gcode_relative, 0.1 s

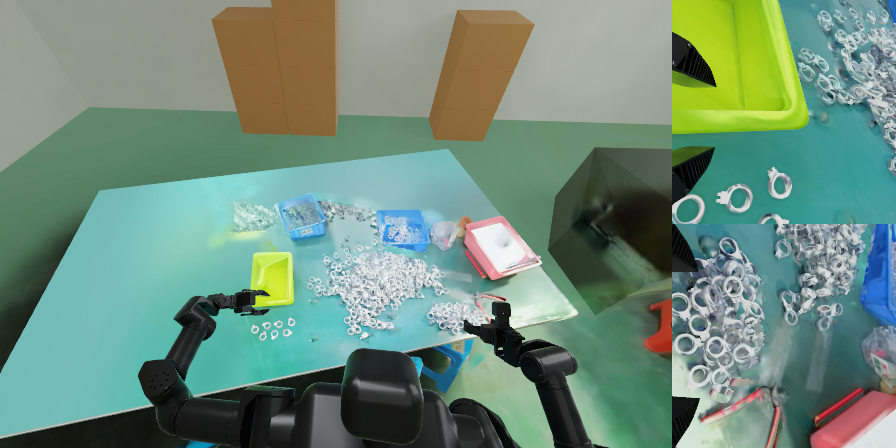R 406 -436 127, 67 6 -74, 9 -100 0, 94. L 453 412 71, 36 -57 -74, -93 -12 -36, 51. Camera -60 77 1196, 66 4 -75, 6 -100 0

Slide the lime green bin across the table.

T2 G91 G1 X-0.3 Y0.3 Z0.3 A0.1 B0.0 C-0.5 S11.1
